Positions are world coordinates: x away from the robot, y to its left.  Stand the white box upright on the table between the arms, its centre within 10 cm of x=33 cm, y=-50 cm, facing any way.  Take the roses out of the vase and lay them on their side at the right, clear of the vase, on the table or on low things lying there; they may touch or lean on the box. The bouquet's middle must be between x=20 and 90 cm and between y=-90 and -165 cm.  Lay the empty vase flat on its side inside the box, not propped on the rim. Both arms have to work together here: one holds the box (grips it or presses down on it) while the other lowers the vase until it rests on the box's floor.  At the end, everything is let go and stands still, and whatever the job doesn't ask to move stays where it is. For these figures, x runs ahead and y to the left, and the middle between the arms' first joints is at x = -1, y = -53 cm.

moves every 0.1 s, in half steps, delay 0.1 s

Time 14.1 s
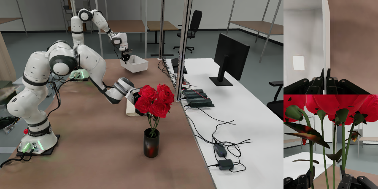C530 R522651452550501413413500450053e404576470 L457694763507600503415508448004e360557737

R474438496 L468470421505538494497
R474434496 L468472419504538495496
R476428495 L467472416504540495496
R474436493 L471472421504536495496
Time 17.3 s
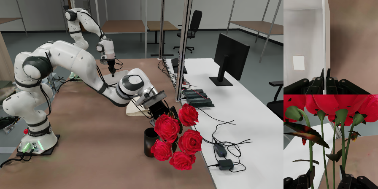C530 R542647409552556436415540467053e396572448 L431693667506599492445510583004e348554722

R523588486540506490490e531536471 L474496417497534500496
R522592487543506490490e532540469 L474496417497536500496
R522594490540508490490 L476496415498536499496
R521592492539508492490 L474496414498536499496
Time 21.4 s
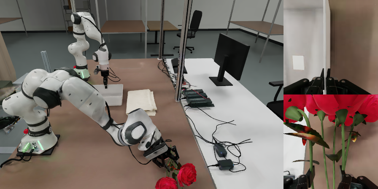C530 R546700404556576467418557493053e411598431 L419708636501599489493511599004e365561710

L500506503
L500506503
L500506503
L500506503
L500506503
L500506503
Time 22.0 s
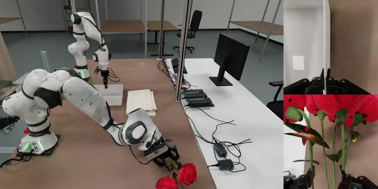C530 R547700404556576467418557494053e411598431 L419708636501599489493511599004e365561710

L500506503
R500500500500502500534 L500506503
R500500500500502500534 L500506503
R500500500500500500534 L500506503
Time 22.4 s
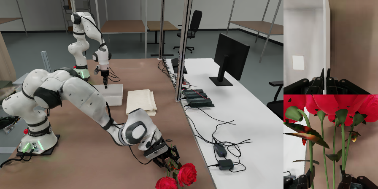C530 R547700404556576467418557494056e411598431 L419708636501599489493511599004e365561710

R500500500500500500528 L500506503
R500502500500500500515 L500506503
L500506503
L500506503
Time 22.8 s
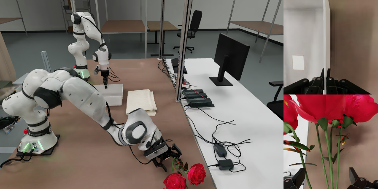C530 R547700404556576467418558495087e411598431 L419708636501599489493511599004e365561710

L500506503
L500506503
L500506503
L500506503
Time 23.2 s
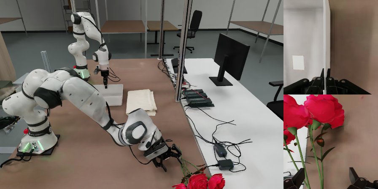C530 R547700404556576467418558495087e411598431 L419708636501599489493511599004e365561710

L500506503
L500506503
R485480508 L500506503
R471460518 L500506503
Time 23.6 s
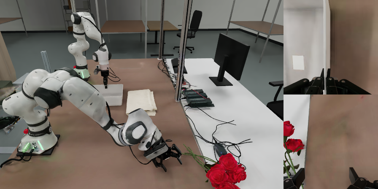C530 R547701404556576467418558495087e411598431 L419708636501599489493511599004e365561710

R445428532 L500506503
R419398544 L500506503
R395378554506496511500 L500506503
R399402542507496514500 L500506503
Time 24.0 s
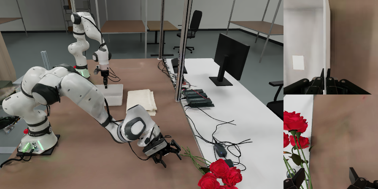C530 R545691408558575468420560495087e407591433 L419708636501599489493511599004e365561710

R387404542511492520500 L500506503
R381420542519488530500 L500506503
R379422551525482538500 L500506503
R386436557527478542493 L500506503
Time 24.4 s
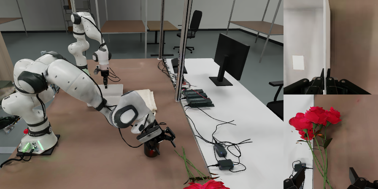C530 R537678413554581476416555497087e397580433 L419708636501599489493511599004e365561710

R395450562528476541493 L500506503
R410472567530474539486 L500506503
R422486568531474538493 L500506503
R435494568532474539486e489502485 L500506503
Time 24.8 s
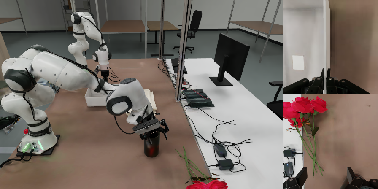C530 R526669420539592494408539496077e387574430 L419708636501599489493511599004e365561710

R449494567537472537493e506516481 L500506503
R462496571538472536486 L500506503
R472498574542472534492 L500506503
R478504579545472534485 L500506503
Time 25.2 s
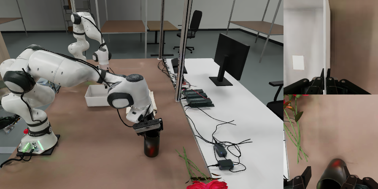C530 R517668426520598509403521492063e387575429 L419708636501599489493511599004e365561710

R482506585546472532492 L500506503
R483512586546472529485 L500506503
R486516583541474526493 L500506503
R487514576538478520493 L500506503
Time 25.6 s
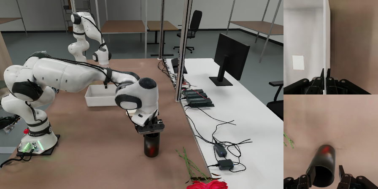C530 R513670434502597526401506485047e394583425 L419708636501599489493511599004e365561710

R490512566531482514500 L500506503
R491508556525486508500 L500506503
R490504547519488506500 L500506503
R487498542516488503500 L500506503
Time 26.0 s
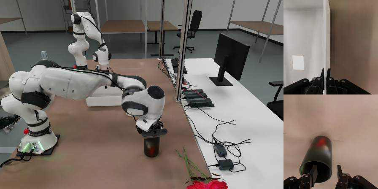C530 R513676439493593535402500481044e399590423 L419708636501599489493511599004e365561710

R487496539514488502500 L500506503
R486496538514490502500 L500506503
R486498538514490502500 L500506503
R486496538514490502500 L500506503
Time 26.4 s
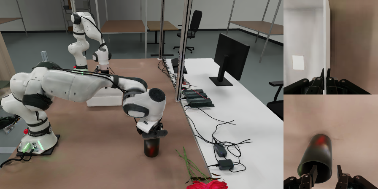C530 R513678441492593537402499480044e400592422 L419708636501599489493511599004e365561710

R487494536511490502500 L500506503
R487490534511490502500 L500506503
R486486531510490501500 L500506503
R488484529511490499500 L500506503
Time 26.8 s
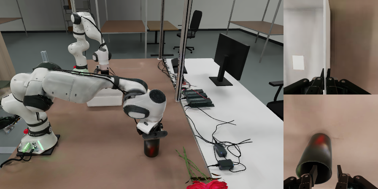C530 R513679442491592537402499479044e401592422 L419708636501599489493511599004e365561710

R486484528511490499500 L500506503
R488484526511492499500 L500506503
R488484526511492499500 L500506503
R488484526511492499500 L500506503
R488484526511492499500 L500506503
R488484526511492499500 L500506503
R488484526511492499500 L500506503
R486486522507492501500 L500506503
R487488515504494501500 L500506503
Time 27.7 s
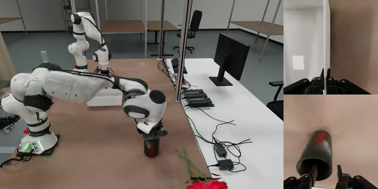C530 R513678444491591540403500478044e401592422 L419708636501599489493511599004e365561710

R489490509 L500506503
R492492506 L500506503
R492492506 L500506503
R492492506 L500506503
R492492506 L500506503
R492492506 L500506503
R492492503 L500506503
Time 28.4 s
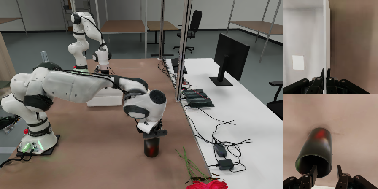C530 R512678445490591541403500476044e401592422 L419708636501599489493511599004e365561710

R493494502 L500506503
R494496498 L500506503
R494498498 L500506503
R494498498 L500506503
R494498498 L500506503
R489512504 L500506503
R485526511 L500506503
R484538515 L500506503
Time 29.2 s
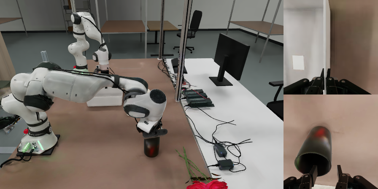C530 R511678446489590541403500475044e401592422 L419708636501599489493511599004e365561710

R488546516 L500506503
R494536510 L500506503
R496536507 L500506503
R499534504 L500506503
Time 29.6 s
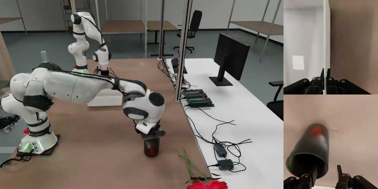C530 R509683450488590542403499474044e401592422 L419708636501599489493511599004e365561710

R502534504 L500506503
R503528500 L500506503
R504526501 L500506503
R506526500 L500506503
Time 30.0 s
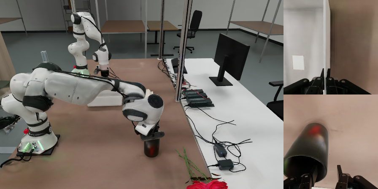C530 R508686451487590542403499474044e400592422 L419708636501599489493511599004e365561710

R506528502 L500506503
R506530502 L500506503
R506530502 L500506503
R507526501 L500506503
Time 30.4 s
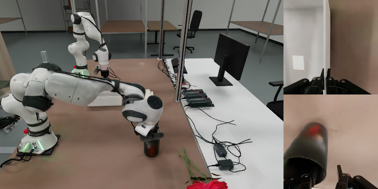C530 R508688452488590542403499474044e400592422 L419708636501599489493511599004e365561710

R508520499 L500506503
R511516496 L500506503
R511516496 L500506503
R511514496 L500506503
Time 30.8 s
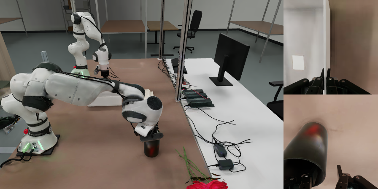C530 R507689452487590542403499474044e400592422 L419708636501599489493511599004e365561710

R511514496 L500506503
R511514496 L500506503
R511514496 L500506503
R511514496 L500506503
R508514497 L500506503
R505512497 L500506503
R504510495 L500506503
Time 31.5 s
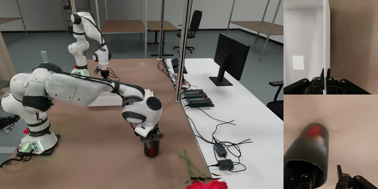C530 R508690452489590542403500475044e400593422 L419708636501599489493511599004e365561710

R503506497 L500506503
L500506503
L500506503
L500506503
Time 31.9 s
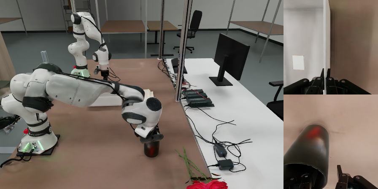C530 R508691452489591541403500475044e401593421 L419708636501599489493511599004e365561710

L500506503
L500506503
L500506503
L500506503
R502498501500500500460 L500506503
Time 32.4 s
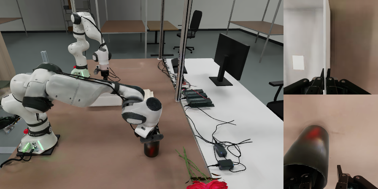C530 R508691452489591541403500476044e401593421 L419708636501599489493511599004e365561710

R502498501500500500460 L500506503
R502498501502500501460 L500506503
R503496503502500501472 L500506503
R502498501502500501487 L500506503
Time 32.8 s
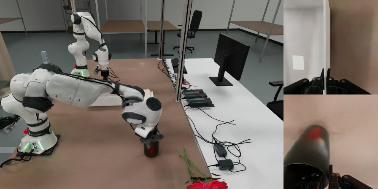C530 R509691452490591541403500476012e401593421 L419708636501599489493511599004e365561710

R500498503502500501489 L500506503
R500498503502500501489 L500506503
R500498503502500501489 L500506503
L500506503
L500506503
L500506503
L500506503
R500478503 L500506503
R500458503 L500506503
R500428503 L500506503
